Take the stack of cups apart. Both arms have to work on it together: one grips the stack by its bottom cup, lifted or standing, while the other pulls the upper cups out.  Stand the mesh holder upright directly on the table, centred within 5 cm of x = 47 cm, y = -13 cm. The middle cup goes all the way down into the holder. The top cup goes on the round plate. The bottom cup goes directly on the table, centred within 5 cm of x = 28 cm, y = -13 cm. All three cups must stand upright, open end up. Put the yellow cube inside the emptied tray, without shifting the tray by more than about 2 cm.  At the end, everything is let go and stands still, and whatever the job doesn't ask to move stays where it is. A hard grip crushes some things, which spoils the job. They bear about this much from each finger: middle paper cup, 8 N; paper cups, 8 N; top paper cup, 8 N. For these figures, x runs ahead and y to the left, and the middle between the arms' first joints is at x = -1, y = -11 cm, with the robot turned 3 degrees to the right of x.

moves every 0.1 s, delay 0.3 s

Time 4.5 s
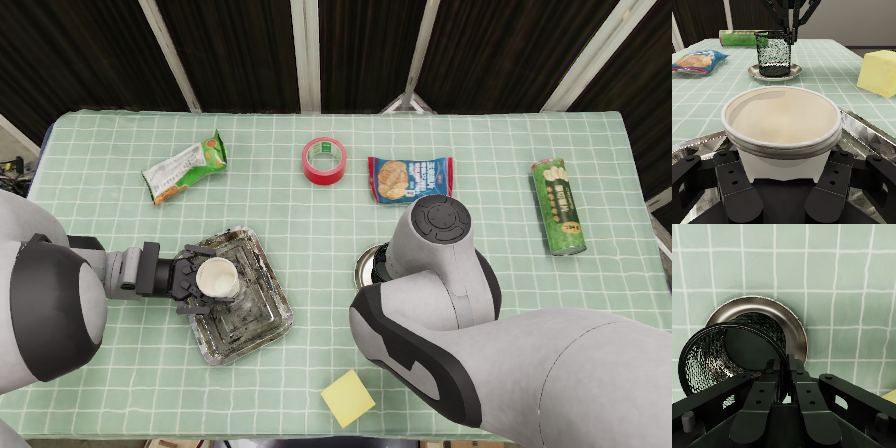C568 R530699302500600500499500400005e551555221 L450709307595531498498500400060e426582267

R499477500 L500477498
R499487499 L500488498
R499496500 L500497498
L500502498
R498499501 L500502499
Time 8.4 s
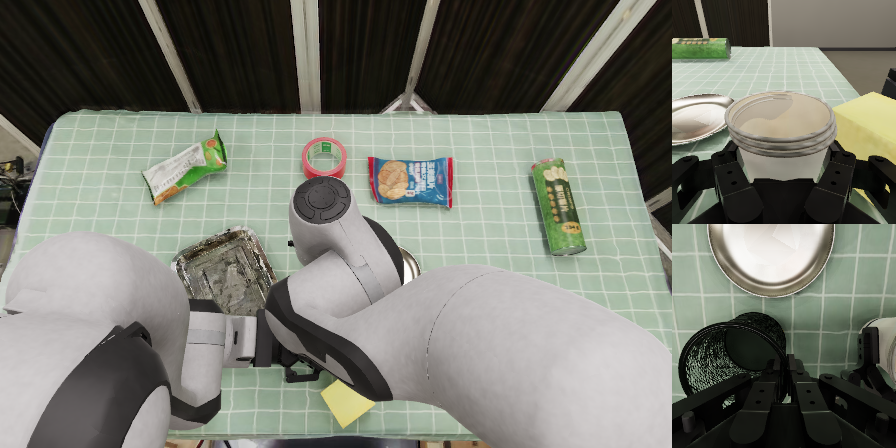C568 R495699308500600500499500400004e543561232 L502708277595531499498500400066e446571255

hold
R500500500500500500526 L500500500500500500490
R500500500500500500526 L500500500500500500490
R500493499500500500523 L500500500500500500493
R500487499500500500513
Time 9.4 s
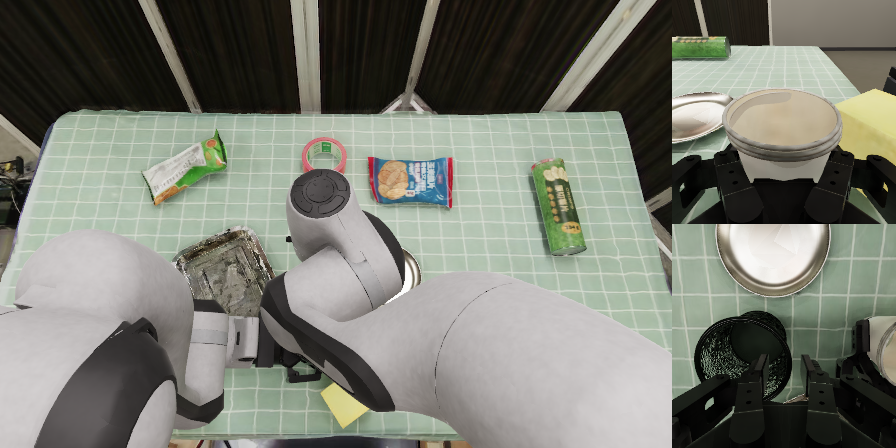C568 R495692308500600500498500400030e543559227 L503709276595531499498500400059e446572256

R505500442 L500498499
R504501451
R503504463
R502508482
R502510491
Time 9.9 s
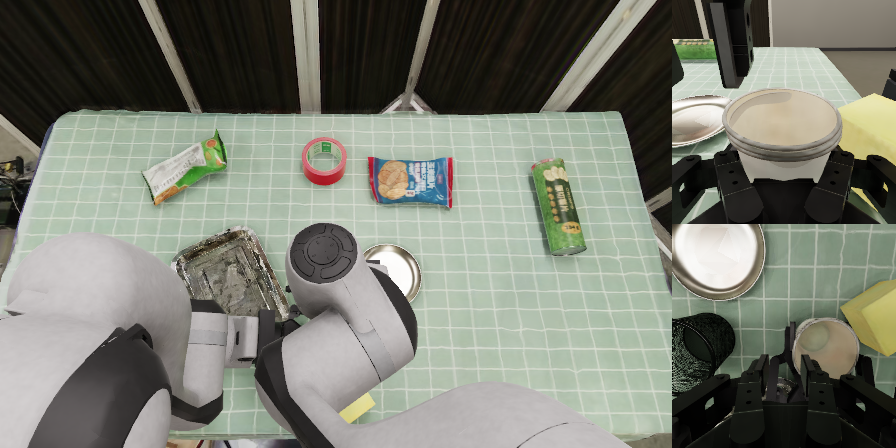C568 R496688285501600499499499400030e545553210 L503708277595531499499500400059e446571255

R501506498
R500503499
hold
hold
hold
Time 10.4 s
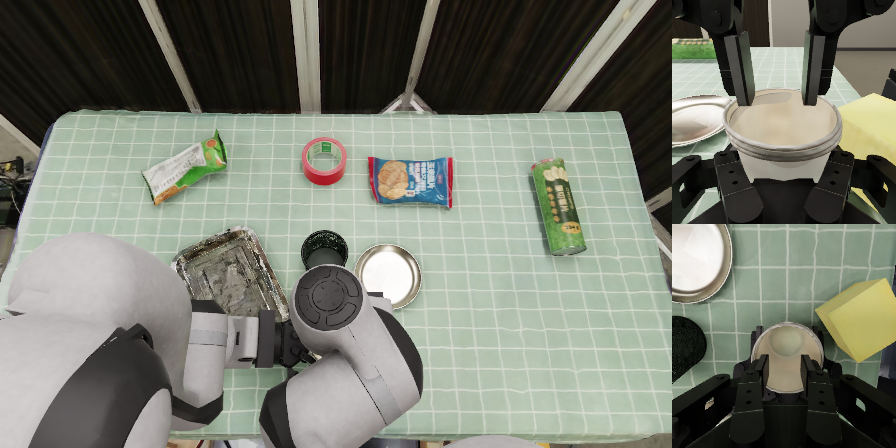C568 R497691277500600500499500400030e546552204 L503708276595531499499500400059e446571255

hold
R501503498
R501507497502500501500
R500508498
R500508499
R499504501
R499501502
hold
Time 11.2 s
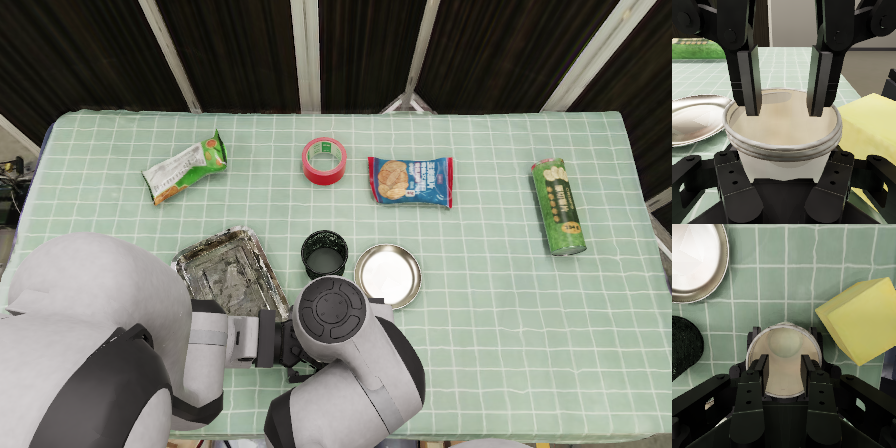C568 R497693276499600501499501400030e545552205 L503708276595531499498500400059e446571255

hold
hold
R500500500500500500509
R500500500500500500509
R500500500500500500505
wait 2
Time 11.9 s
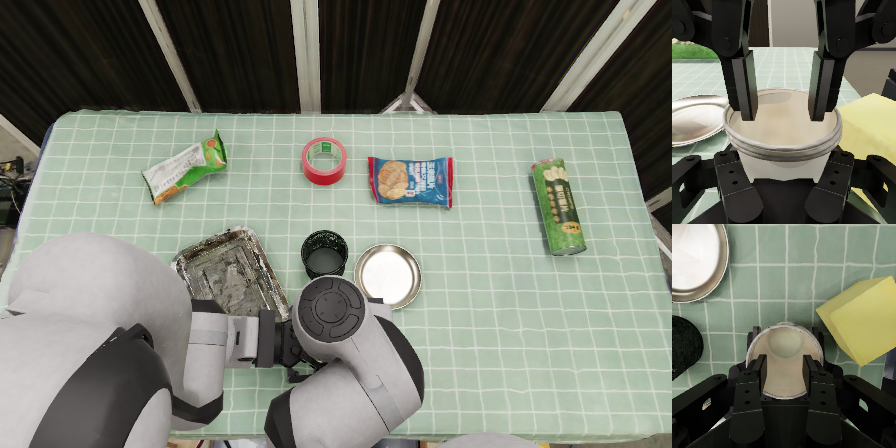C568 R497694276499600501499501400036e545552205 L503708276595531498498500400059e446571255

hold
R500495500
R500489500
R501476500
R500467499
R500455498
R500449498
R500460498
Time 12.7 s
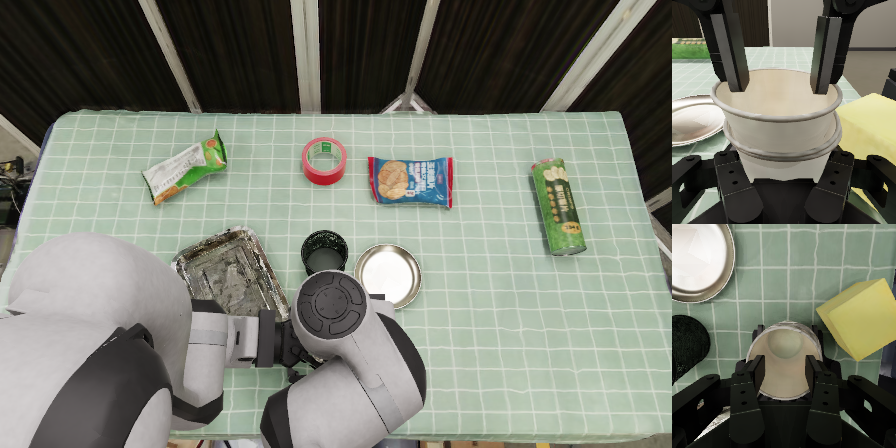C568 R497687277499600502498502400038e547551200 L503708276595531498498500400059e446571255

R499476497
R499495498
R500498499
hold
hold
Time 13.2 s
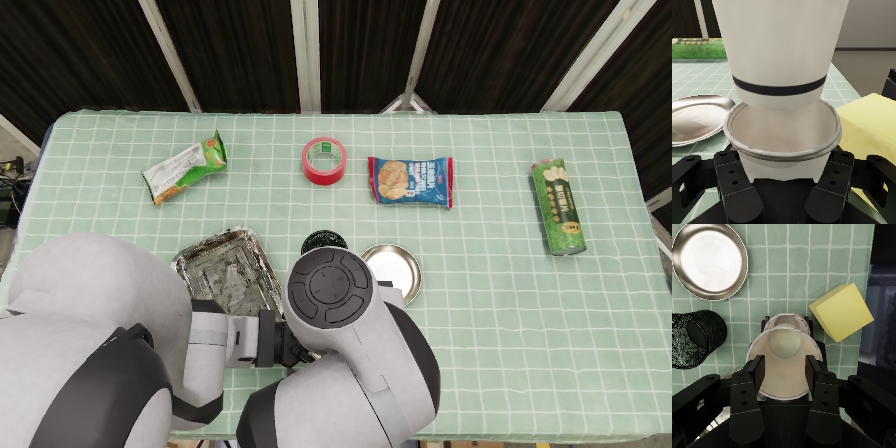C568 R497669277500600502498502400038e551551185 L503708276595531498498500400059e446571255

hold
hold
hold
hold
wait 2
R504500506
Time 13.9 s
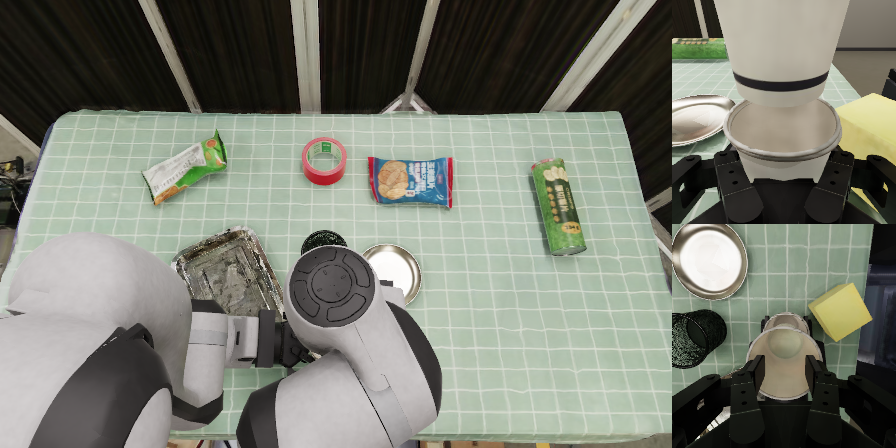C568 R497669276499600501499501400038e551551185 L503708276595531498498500400059e446571255

R509500511
R521500525
R529501536
R537501546
R540502549499499499500
R539508549
R538515547
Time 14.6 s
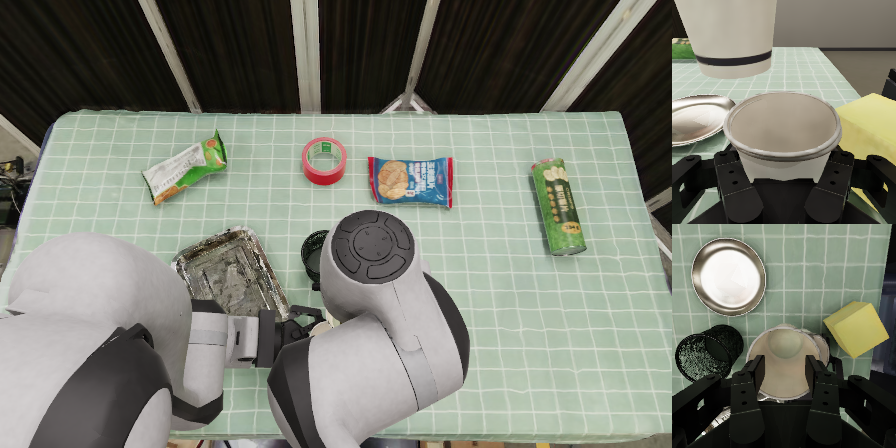C568 R507668287499600502498501400038e551551190 L503708276595531498498500400059e446571255

R528529536
R520539526
R508545513
R504544508
R501532504
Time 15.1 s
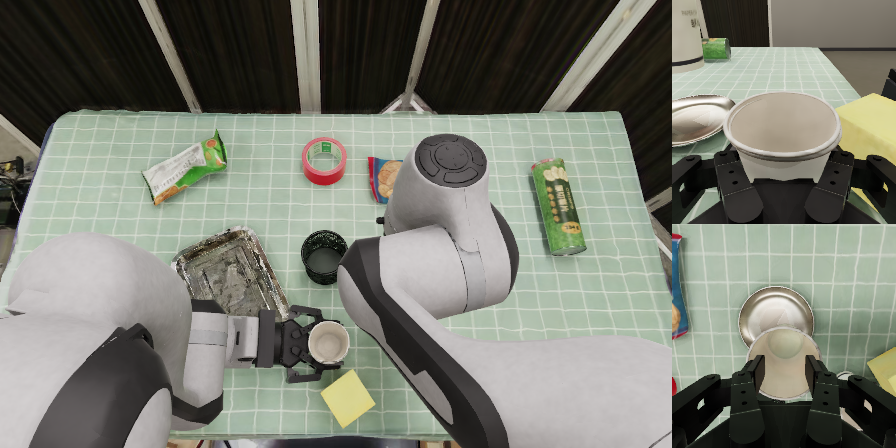C568 R527677308499600500499500400038e551552210 L503708276595531498498500400059e446571255

R500521503500500499500
R500511502
R500510502
R500507502
R500504501
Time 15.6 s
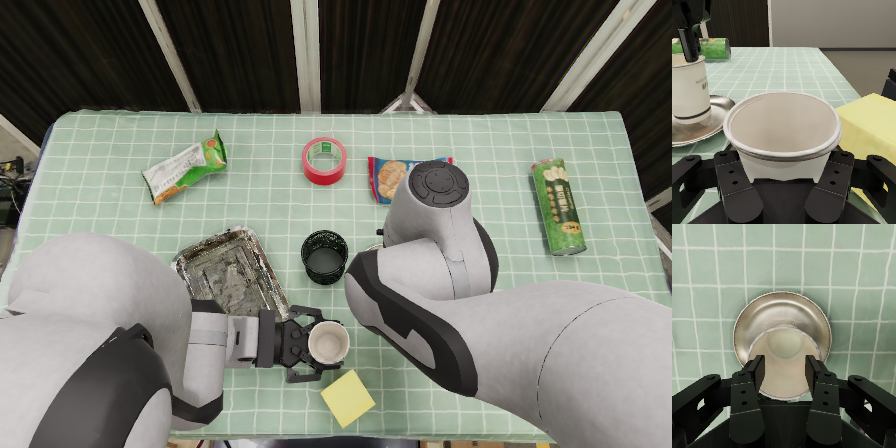C568 R528694311500600500499500400038e551556224 L503708276595531498498500400059e446571255

hold
hold
R500500501500500500492
R500500501500500500492
R500500501500500500495
hold
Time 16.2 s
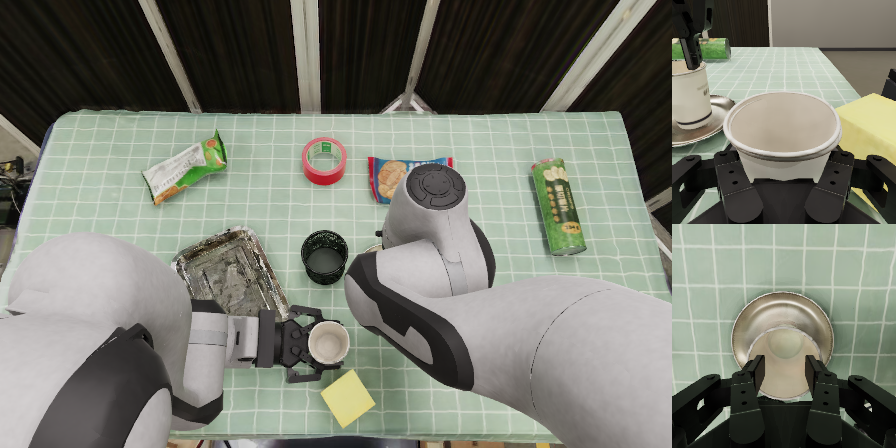C568 R528696311500600500499500400037e551557226 L503708276595531498498500400059e446571255

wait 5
R500493499
R500486499
R491480489
R482480479
R468490463
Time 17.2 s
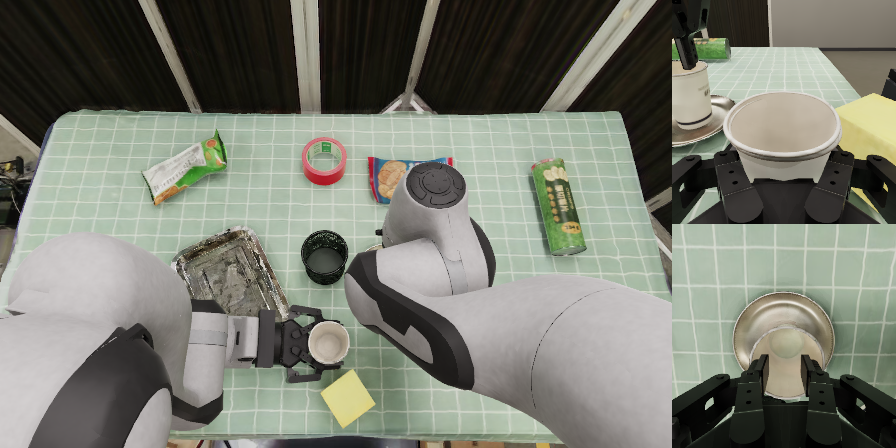C568 R529695311500600500499500400030e551557224 L503708276595531498498500400059e446571255

R462497454
R459501450501501501500
R459499451
R464499457
R467499461
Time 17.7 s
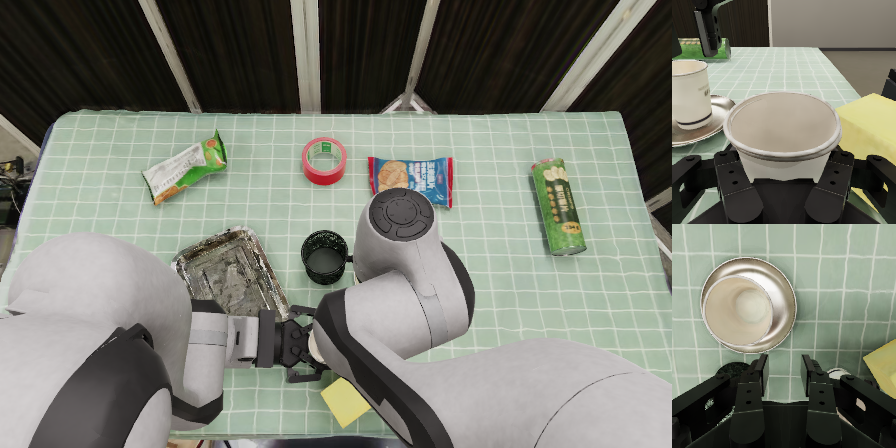C568 R515689296500600499499499400030e549553212 L503708276595531498498500400059e446571255

R479505475
R488509484
R496512494
R498512498
R499509500
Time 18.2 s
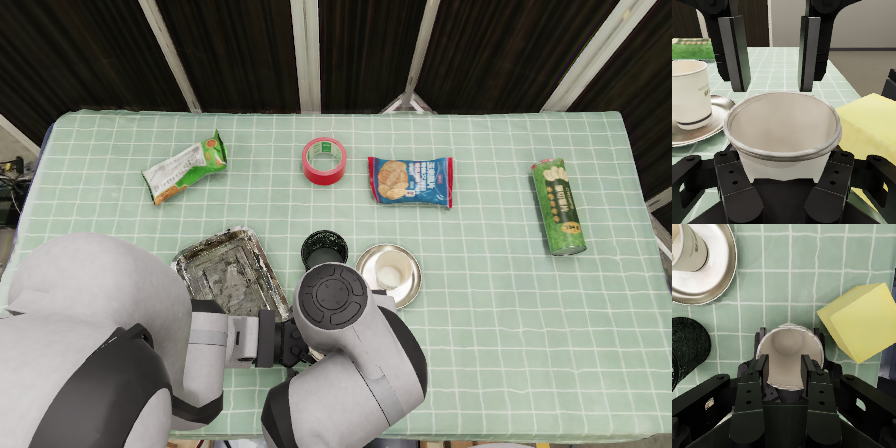C568 R498690277500600500499500400030e546551203 L503708276595531498498500400059e446571255

R500507500
R501503500
R501501500
hold
hold
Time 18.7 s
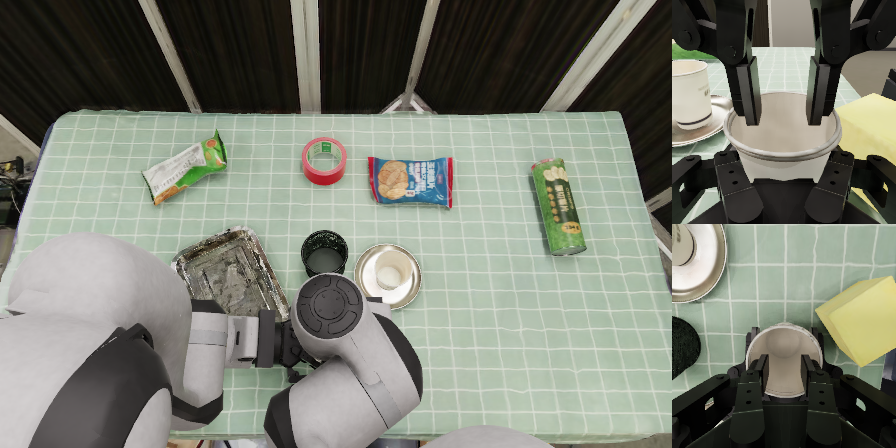C568 R497694276500600500499500400030e545552207 L503708276595531498498500400059e446571255

hold
R500500500501500500512
R500500500501500500512
R500500500500500500508
hold
hold
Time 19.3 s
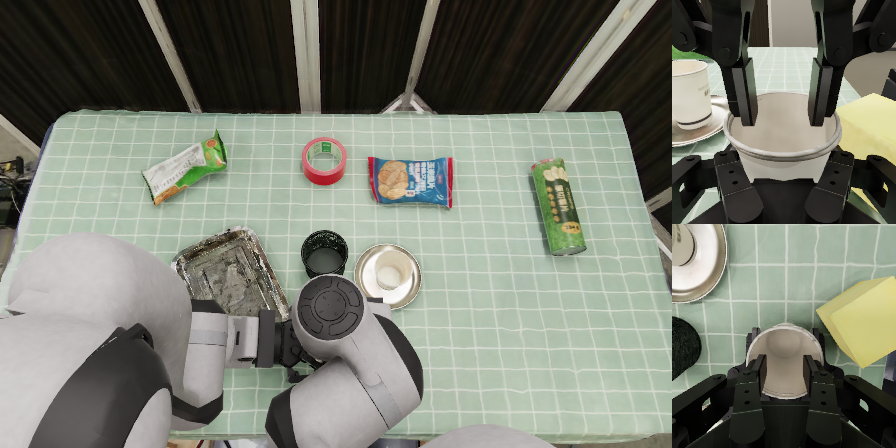C568 R497695276499600501499501400038e545552207 L503708276595531498498500400059e446571255

hold
R500494499
R500489499
R500476499
R499469499
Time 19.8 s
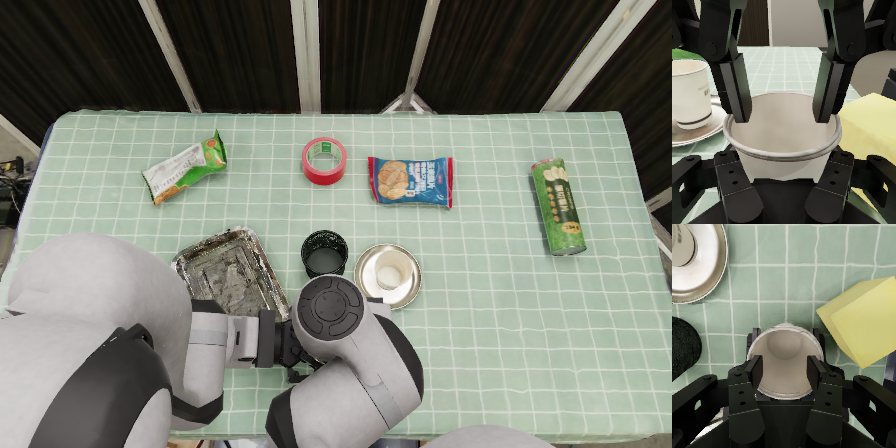C568 R497694276499600501499501400042e545552206 L503708276595531498498500400059e446571255

R499456499
R500450499
R501461499
R501476499
R500495500
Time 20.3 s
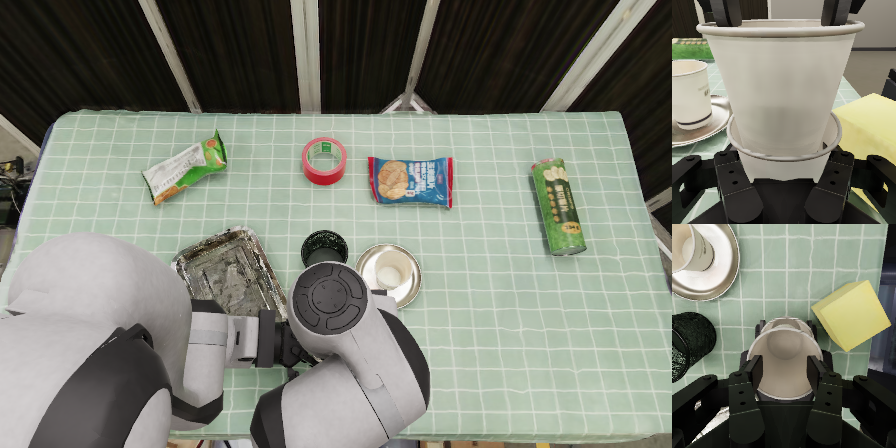C568 R497679277499600501499501400042e549551194 L503708276595531498498500400059e446571255

hold
hold
hold
R499500506 L500501500
R499500513 L500503500
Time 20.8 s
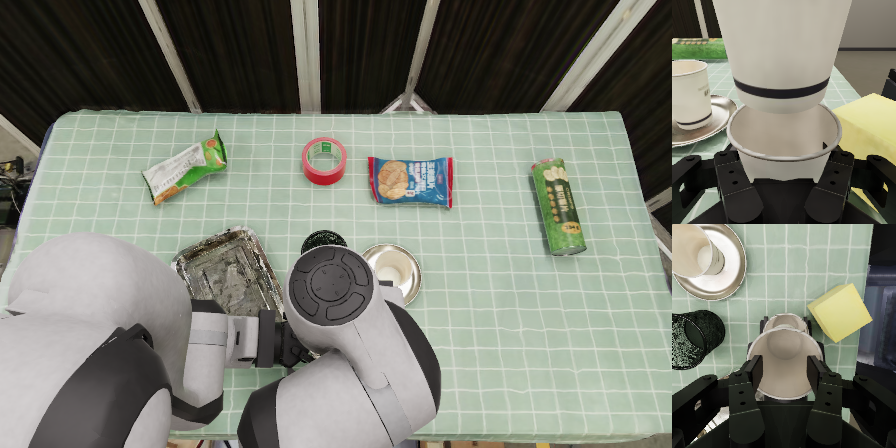C568 R497670276500600501499501400042e551551187 L503708276595531498498500400059e446571255

R498500531 L500504500
R498500544 L500505501
R497499557 L500503501
R496499561 L500502501
R496499560
R496500557499499499500
